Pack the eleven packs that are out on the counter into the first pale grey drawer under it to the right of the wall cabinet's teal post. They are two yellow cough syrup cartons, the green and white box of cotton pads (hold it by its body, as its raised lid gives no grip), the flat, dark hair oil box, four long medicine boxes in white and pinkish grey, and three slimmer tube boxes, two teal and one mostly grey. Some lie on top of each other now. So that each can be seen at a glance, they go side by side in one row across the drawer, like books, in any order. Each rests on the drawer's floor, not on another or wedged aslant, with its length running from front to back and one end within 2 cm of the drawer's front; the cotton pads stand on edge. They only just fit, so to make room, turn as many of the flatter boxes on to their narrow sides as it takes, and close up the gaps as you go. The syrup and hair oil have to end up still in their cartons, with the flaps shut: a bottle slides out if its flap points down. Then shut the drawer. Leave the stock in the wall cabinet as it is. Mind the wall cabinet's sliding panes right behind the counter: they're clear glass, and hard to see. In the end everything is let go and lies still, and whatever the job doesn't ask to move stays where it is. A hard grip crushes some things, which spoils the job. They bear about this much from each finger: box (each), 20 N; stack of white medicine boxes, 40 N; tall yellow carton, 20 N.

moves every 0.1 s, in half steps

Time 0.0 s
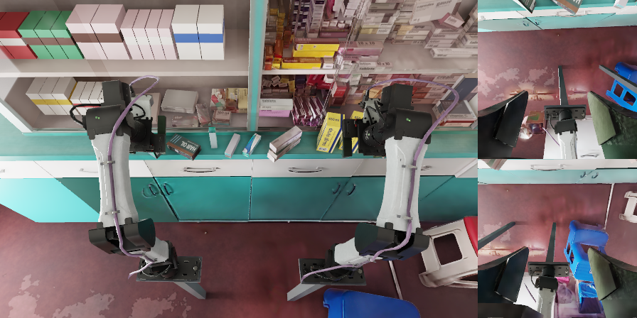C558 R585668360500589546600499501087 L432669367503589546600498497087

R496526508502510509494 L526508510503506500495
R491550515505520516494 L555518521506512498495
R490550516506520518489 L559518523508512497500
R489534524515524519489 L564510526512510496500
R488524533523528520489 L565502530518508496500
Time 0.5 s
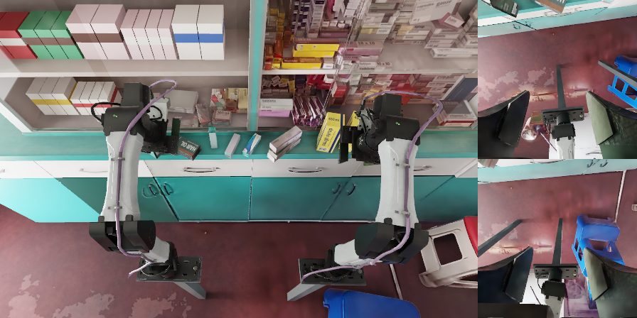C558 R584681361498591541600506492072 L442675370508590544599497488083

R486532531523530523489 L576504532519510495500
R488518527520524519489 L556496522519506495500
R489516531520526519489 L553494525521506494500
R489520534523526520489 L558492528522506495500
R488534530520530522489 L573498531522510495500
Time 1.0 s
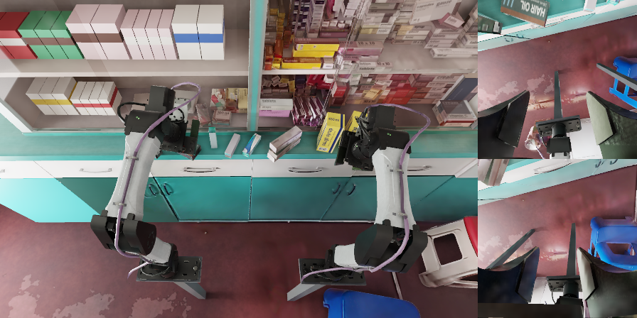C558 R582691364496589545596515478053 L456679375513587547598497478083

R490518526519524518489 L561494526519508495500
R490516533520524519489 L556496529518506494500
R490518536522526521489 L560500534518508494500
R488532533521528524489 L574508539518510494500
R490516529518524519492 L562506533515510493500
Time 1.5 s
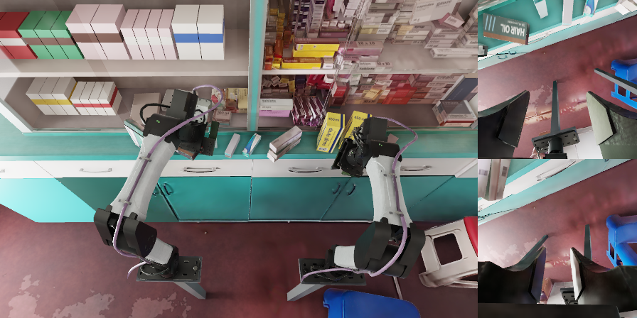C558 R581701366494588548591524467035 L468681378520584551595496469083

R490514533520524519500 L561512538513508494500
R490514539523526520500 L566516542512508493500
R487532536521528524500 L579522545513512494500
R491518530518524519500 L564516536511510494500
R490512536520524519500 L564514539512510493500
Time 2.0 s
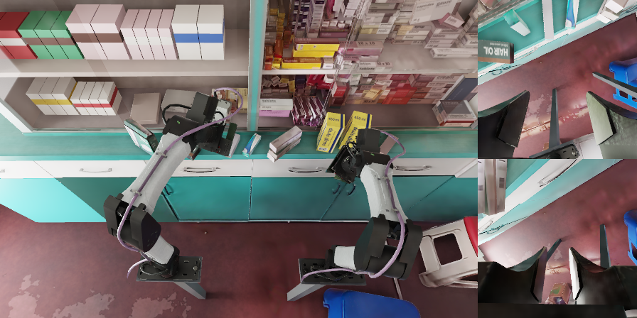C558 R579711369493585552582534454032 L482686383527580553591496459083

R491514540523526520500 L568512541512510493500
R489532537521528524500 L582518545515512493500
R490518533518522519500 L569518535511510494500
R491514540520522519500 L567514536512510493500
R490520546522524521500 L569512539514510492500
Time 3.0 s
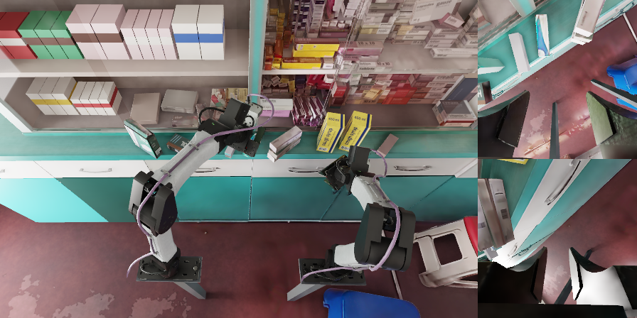C558 R577730374495579561557553437032 L507697392538576553584497445083

R485530532513520520500 L575490543518514491500
R485524540518520519500 L575492543518516491500
R485522545520522519500 L579492545521518491500
R483538544519526521500 L592496552523520490500
R487528536514522517500 L578496540518518491500
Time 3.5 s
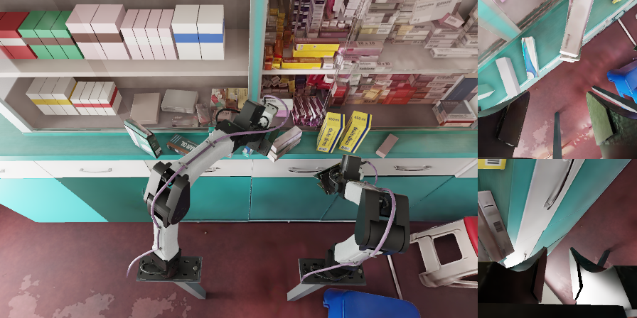C558 R575739377494577563544559432032 L518702397543573554580498439083

R489530541518526519500 L577504539517518492500
R493534552522530521500 L577506539517518489500
R492540545519528521500 L575502540517518489500
R490546546517530522500 L569510532514516492500
R492540557523534523500 L558512528512514493500
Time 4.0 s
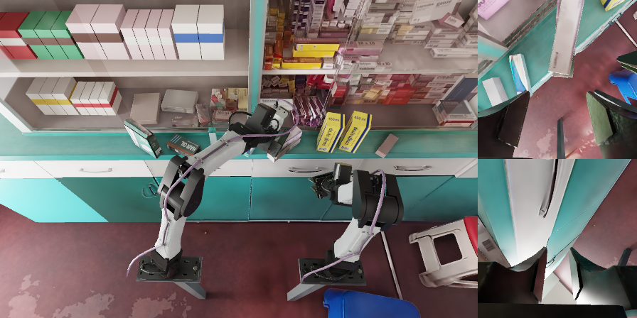C558 R572753380494576565524564427032 L529710401547571553575500434083

R493534559523532520500 L550506527511512491500
R493538559522530518500 L540502525509510493500
R496526567522526515500 L535498521508510494500
R499524570523522513500 L533492520508510494500
R500510571523518510500 L531492516508508494500
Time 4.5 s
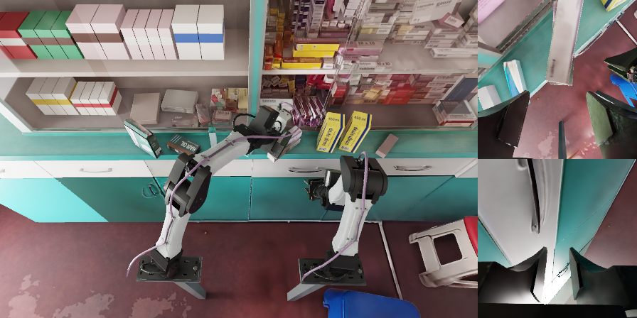C558 R570766384497574567508567426032 L532714403547571553574501433083

R500498571523514507500 L530490515508508494500
R500492564519510505500 L527490512505508493500
R499494557515506503500 L527490512505508493500
R500496546512506503500 L527490512506508495500
R500500538510504503500 L524490511506508495500
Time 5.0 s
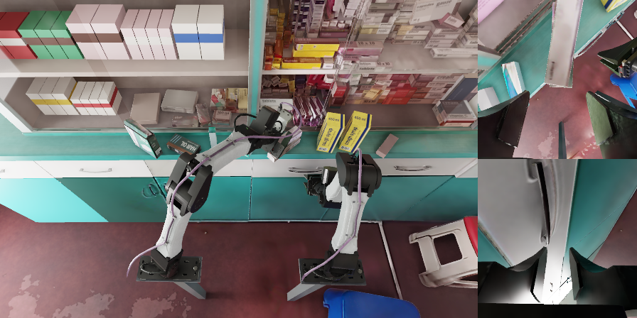C558 R571769392498570571503571430032 L532715404547571552574501432083

R498504532508504501500 L523490510506508495500
R497504535508504501500 L524488511506508495500
R497502535508502501500 L524488511505508493500
R496498531508502501500 L524488511505508493500
R497494525508502501500 L523488510506508495500
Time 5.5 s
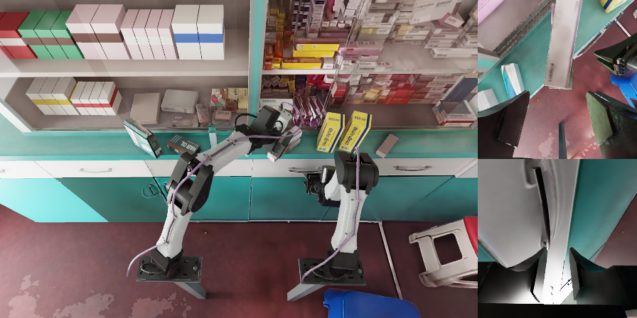C558 R571771395498570572502572430032 L533715404548570552573500432083

R496494521508502501500 L519490508506506495500
R496494521508502501500 L514492504505504496500
R496492521507502499500 L510494503
R496492521507502499500 L504498502
R496492518506502501500
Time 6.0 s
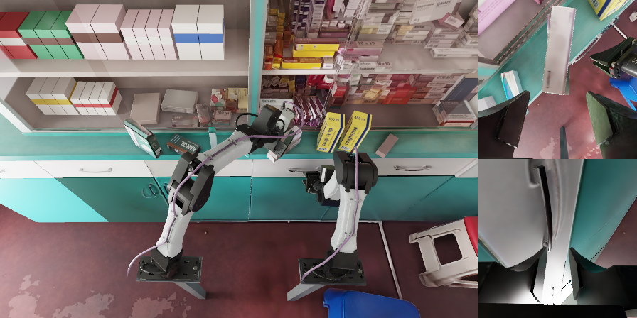C558 R570771396499569572502572431032 L536714405551568553571501430083

R501494512
R502498503
hold
hold
hold
R503506510
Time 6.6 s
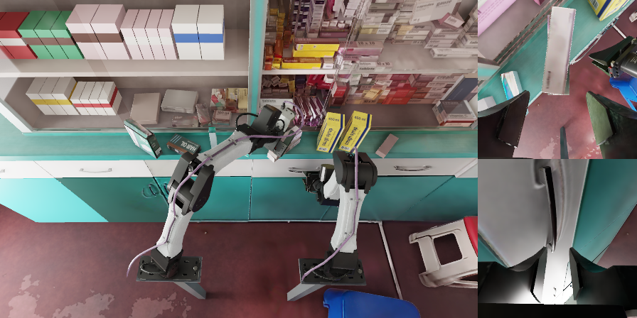C558 R570770398499568574501574432032 L536714405551568553571501430083

R503512520
R503518526
R502520519
R500520510
R499520506496500501500
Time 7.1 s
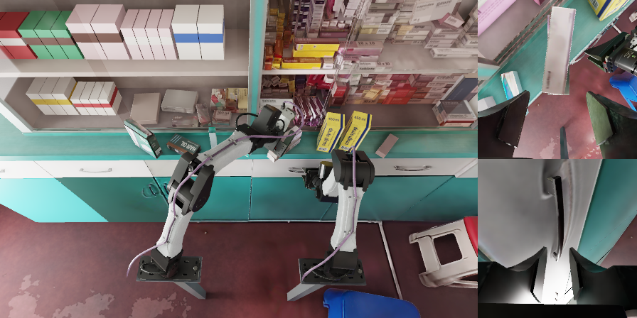C558 R571772403499566575502575434032 L536714405551568553571501430083

R499522506
R499522506
R499520506
R498516504
R499514498
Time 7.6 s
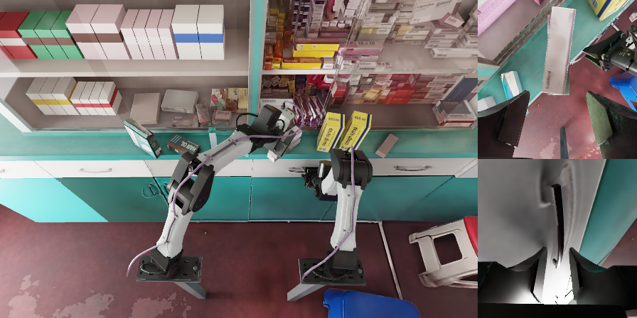C558 R571775405499566575501575434032 L536714405551568553571501430083

R499512496
R498508494
R498508494
R498508494
R498508494
R498508494
R498508494
R499508496
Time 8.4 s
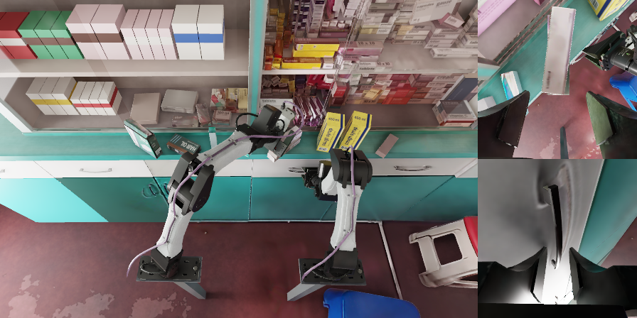C558 R571775405499566575501575434032 L536714405551568553571501430083

R499506496
R499506496
R499504496
R498502497
hold
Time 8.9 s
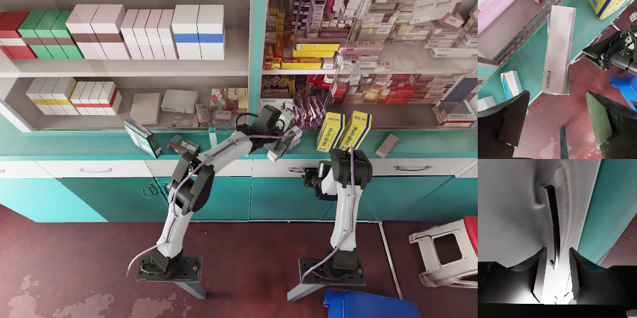C558 R571776405499567574501574433032 L536714405551568552571501430083

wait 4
R502500499502500499494
R502500499502500499494
R502500499502500499489
R502500499502500499489
R500500500502500499489
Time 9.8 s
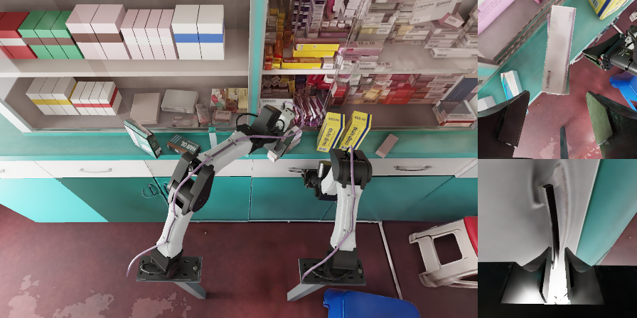C558 R571776405499567574501574433017 L536714405551568552571501430083

R500500500502500499490
R500498500502500499492
R500500500502498499494
R500502497500500500495
R500502497500500500495
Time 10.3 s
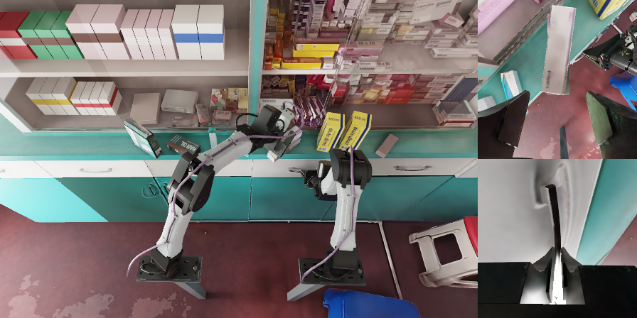C558 R571776405499567574501574433008 L536714405551568552571501430083

R500502497500500500495
R499502480497500500504 L501508502
R500502464494500499500 L504518502497500502500
R499502434486500501500 L507526505
R500500413480500501500 L508532507495500504500
R500500423478498502500 L508522507
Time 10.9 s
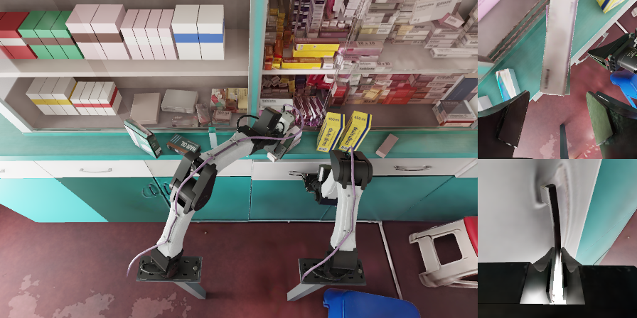C558 R571776399500568573501573432008 L535719405549571550571500430083

R500502413473498501500 L509512508
R499504409470498501500 L511506511500500500500
R497504413470496501500 L511502511
R499502402467496503500 L513508513
R497502393464496503500 L513510513500500500500
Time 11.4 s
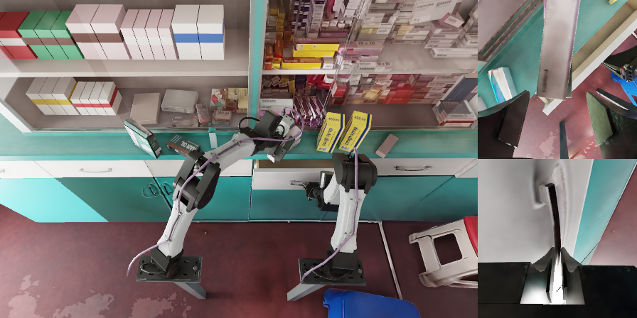C558 R571775388502574567501567426008 L536724405548573549571500430083

R498502404467496503500 L514504514
R498502397467496503500 L517506515
R497502393465496504500 L516508513502502499500
R497502403468496505500 L517502515
R498502392465496504500 L518502516503500498500
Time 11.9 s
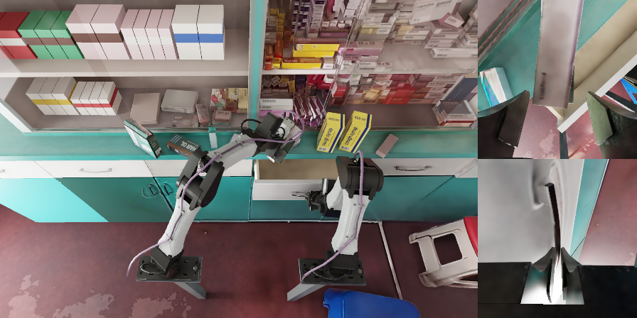C558 R571775373502583556502556417008 L536729405547575547571500430083

R498504384462496504500 L517498515503500498500
R498504394465496504500 L517494515
R498504387464496506500 L517492515
R496504386464496506500 L517490515
R497504396465496504500 L517488515503500498500
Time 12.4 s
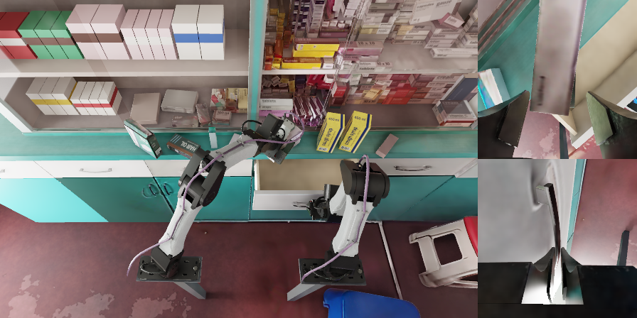C558 R571774361501589546502546411008 L536732406546576546571500430083

R498506397467498503500 L517488515
R497506403468498505500 L514488512
R496506408470498504500 L511492507
R497506418472498504500 L511492507
R496506421472498504500 L511490507
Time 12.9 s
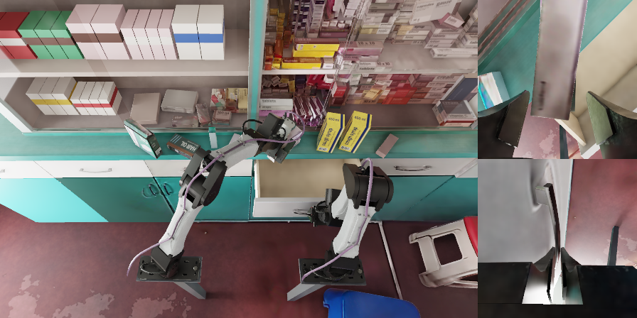C558 R571774354501591540502540409007 L537732407546575547571500430083

R495506423472498504500 L511492507
R495506423471498505500 L511490507
R495506420471498505500 L508490504
R494506418471498505500 L506494501
R496506417471498505500
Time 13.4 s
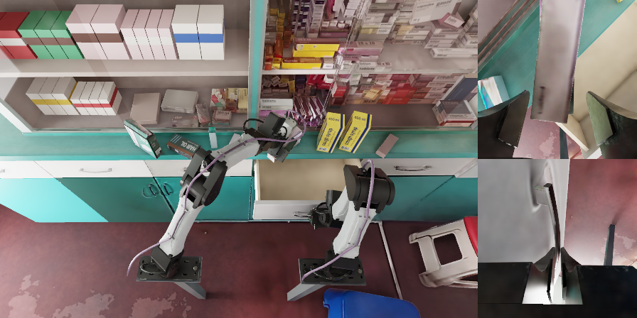C558 R571774351501593538502537407007 L539730408547574548571500429083

R495506420472498504500
R496506427472498504500
R495506433475498504500
R495506435475498504500
R494506438475498504500
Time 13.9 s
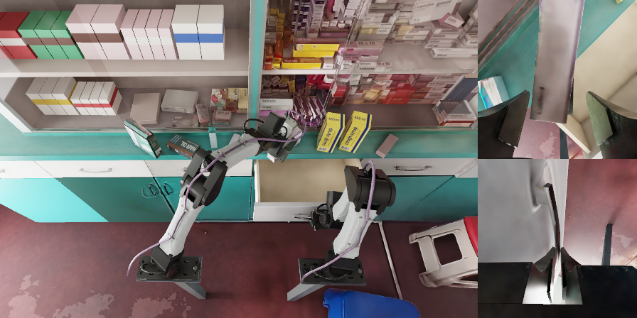C558 R571774349501593536502536407007 L539730408547574548571500429083

R494506438475498504500
R496506440478498505500
R495506445480498503500
R494506451481498505500
R495506461482498504500
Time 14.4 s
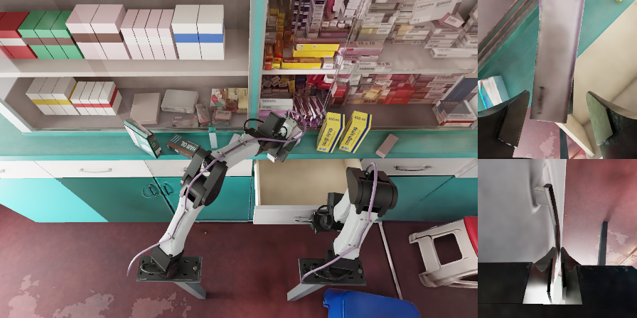C558 R571774346501594533502533406007 L539731408547574548571500430083

R496506465484498502500
R495508471487498503500
R495508474488498501500
R495506478491498502500
R495506478491498502500
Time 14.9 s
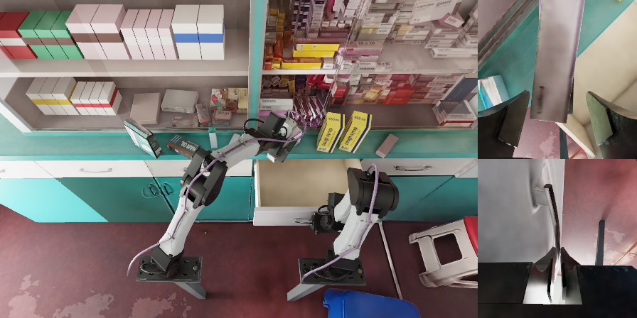C558 R571774344500595530502530405007 L538731407547574547571500430083

R495506478491500502514 L500498500500500500494
R495506481491500502510 L500500500500500500494
R496506485493500501507 L500500500500500500489
R498504494 L500500500500500500489
R498504494 L500500500500500500489
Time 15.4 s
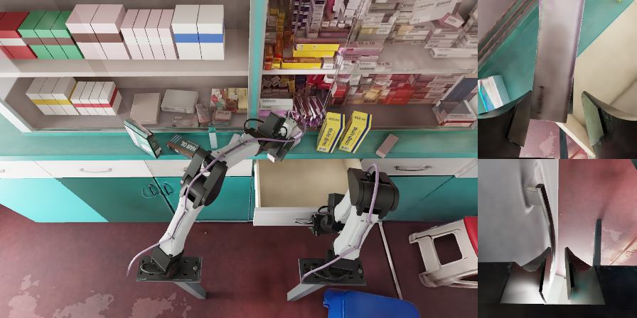C558 R571774342500596528502528404019 L538731407547575547571500430067

R498504494 L500500500500500500489
R496504495 L500500500500500500489
R496504495 L500500500500500500489
R498504494 L500500500500500500489
R498504494 L500500500500500500489
